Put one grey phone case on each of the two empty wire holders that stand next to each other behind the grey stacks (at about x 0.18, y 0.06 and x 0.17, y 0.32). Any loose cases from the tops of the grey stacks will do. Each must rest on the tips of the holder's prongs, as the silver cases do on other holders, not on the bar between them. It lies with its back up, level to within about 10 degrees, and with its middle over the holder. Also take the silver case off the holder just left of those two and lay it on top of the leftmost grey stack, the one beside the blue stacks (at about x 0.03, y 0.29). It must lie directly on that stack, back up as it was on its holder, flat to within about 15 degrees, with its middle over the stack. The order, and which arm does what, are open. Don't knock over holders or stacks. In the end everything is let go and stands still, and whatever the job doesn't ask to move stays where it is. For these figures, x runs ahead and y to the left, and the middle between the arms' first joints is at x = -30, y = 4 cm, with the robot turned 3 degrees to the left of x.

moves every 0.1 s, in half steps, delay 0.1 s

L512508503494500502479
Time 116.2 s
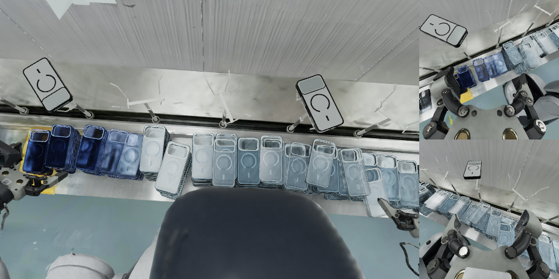C577 R620672261471529591595499531121e596643137 L398669279538560570587502451121e402671172

L524516505488498507479
L557538511475502512487e456450495
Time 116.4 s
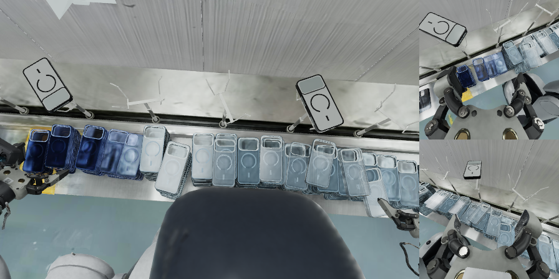C577 R620672261471529591595499531121e596643137 L400670280536563568588502452102e401670172

L579556515463508514500e422422509
L599574516451514517500
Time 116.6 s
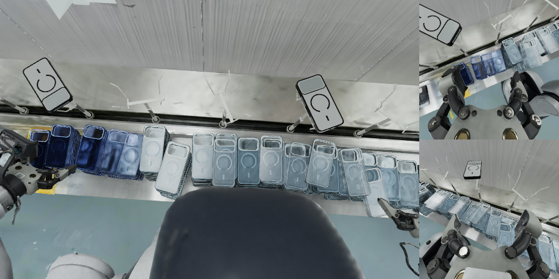C577 R620672261471529591595499531121e596643137 L407676282533573560587500451100e394664174

L605578518449514517500
L613576513451510519500e390378635
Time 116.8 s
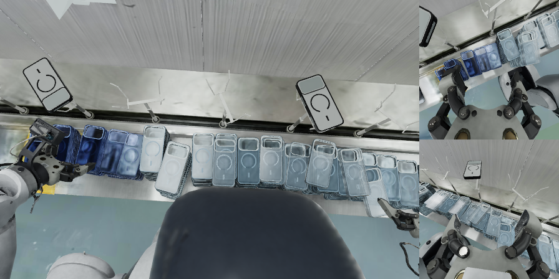C577 R620672261471529591595499531121e596643137 L417684284531584544586495450100e383654183

L613572509455502521500e408348674
L616572489459496522500
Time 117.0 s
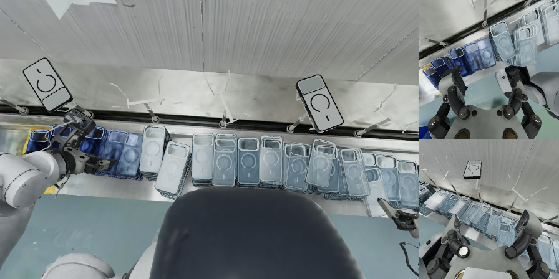C577 R620672261471529591595499531121e596643137 L429690286525592531587492452100e374640200

L615568479465490522500
L614560467475488521500
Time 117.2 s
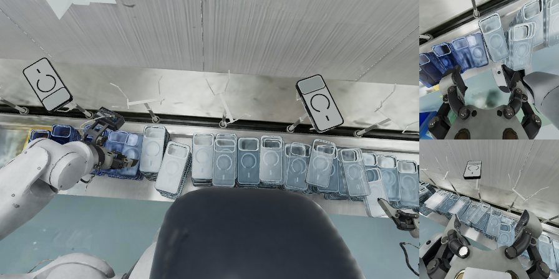C577 R620672261471529591595499531121e596643137 L442697285519596520590491458100e373623221

L610560457481486523500
L605556446487488517500
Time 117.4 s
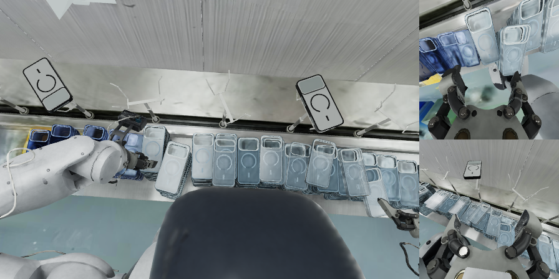C577 R620672261471529591595499531121e596643137 L452702282510598515594496466100e381611241

L601550442492490508500
L571538454496496504500
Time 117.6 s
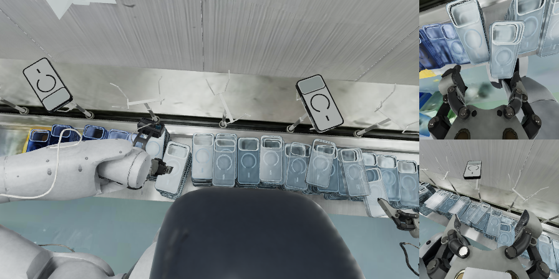C577 R620672261471529591595499531121e596643137 L462707277506599514596499471100e390609255

L542528469498500502500
L515514489
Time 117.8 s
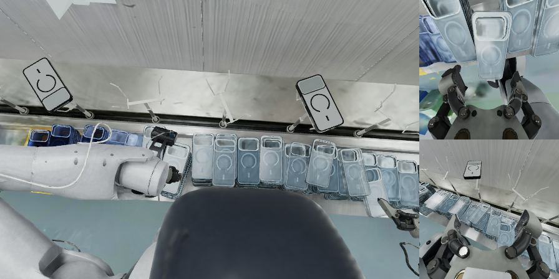C577 R620672261471529591595499531121e596643137 L468710273505599513596499471100e396608262

L502504496e517486509
Le508488504
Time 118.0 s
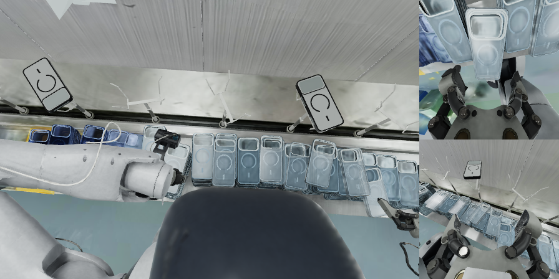C577 R620672261471529591595499531121e596643137 L468711272505599513596499472100e398607263

hold
hold
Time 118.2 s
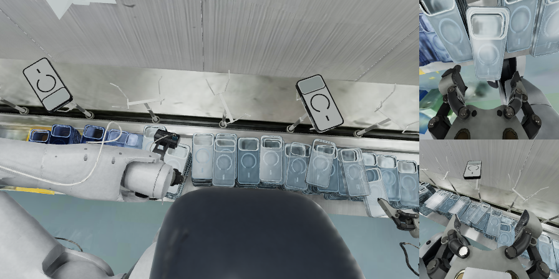C577 R620672261471529591595499531121e596643137 L468710273505599513596499472100e399606263

hold
L502518504
L504536506500500496500
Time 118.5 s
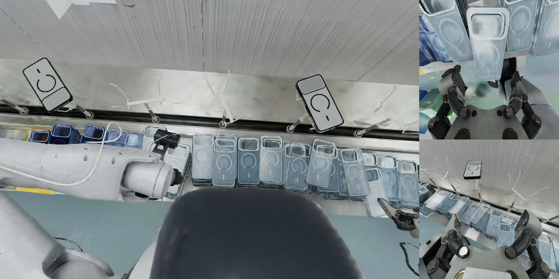C577 R620672261471529591595499531121e596643137 L468711273505599514596499471100e399607264

L502542504
L498538502e529492518
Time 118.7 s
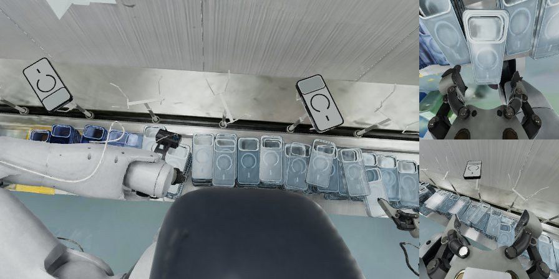C577 R620672261471529591595499531121e596643137 L468715274507599513596497471100e401608265

L500528502e535478518
L494516504
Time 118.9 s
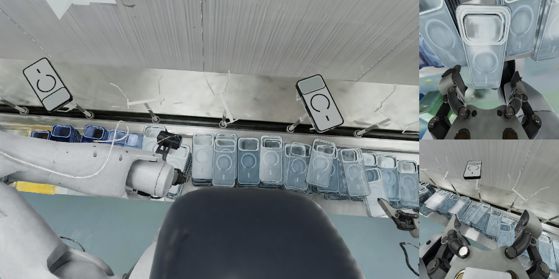C577 R620672261471529591595499531121e596643137 L469719274507599513596497471100e403608267

L496508504500500500469
L498506502500500500469e522476507
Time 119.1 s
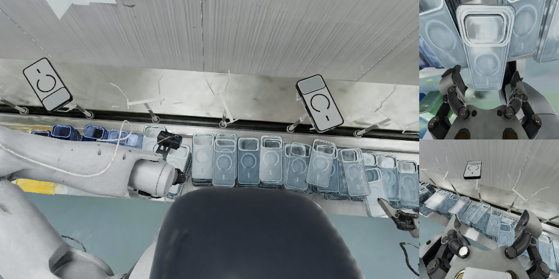C577 R620672261471529591595499531121e596643137 L469719274507599513596497471089e405606268

L498504502500498500480e522478507
L496500504500500502490
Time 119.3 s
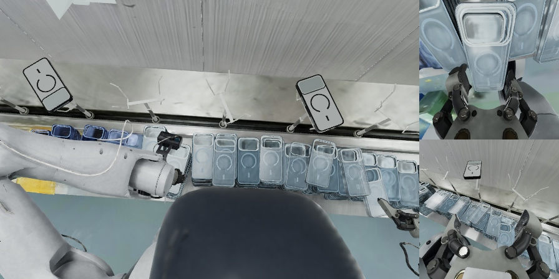C577 R620672261471529591595499531121e596643137 L469720274507599512596497471080e406605268

L498500504500500500490
L498500502500500500490
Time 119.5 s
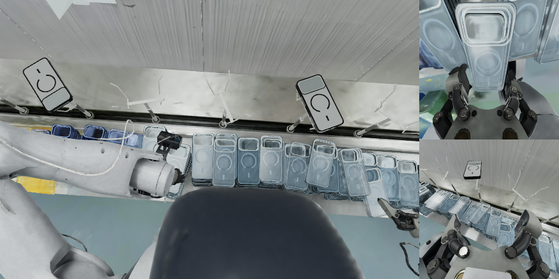C577 R620672261471529591595499531121e596643137 L469720274507599512596497471080e407604268

hold
hold
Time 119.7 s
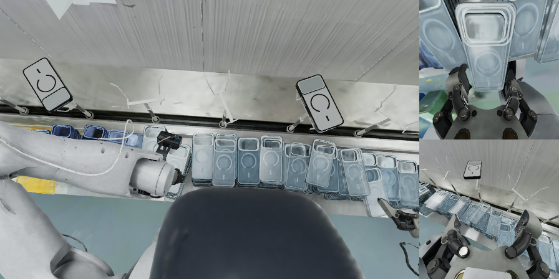C577 R620672261471529591595499531121e596643137 L468720274507599512596497471080e407604268

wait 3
R490504505492496498479 L500488500
R479510511486494497479 L500478500
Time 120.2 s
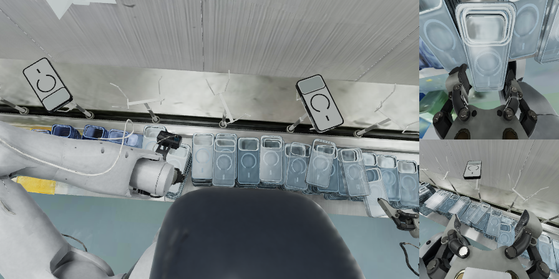C577 R620673261470530591595500531114e597641137 L468719274507599512596497472080e407603268

R447524521469484492487e539478520 L496456508500508500490
R424536529455474489500e562472536 L493436518502514500490e510418465
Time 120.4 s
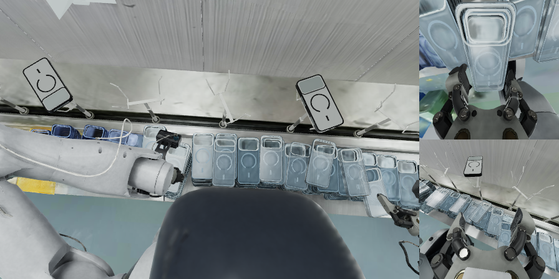C577 R616676262468541586594501534101e601639139 L468716274507599511595497469080e407599266

R402540532453468487500 L484422543504528500490e509400447
R389550529451464485500 L473416556504542502490
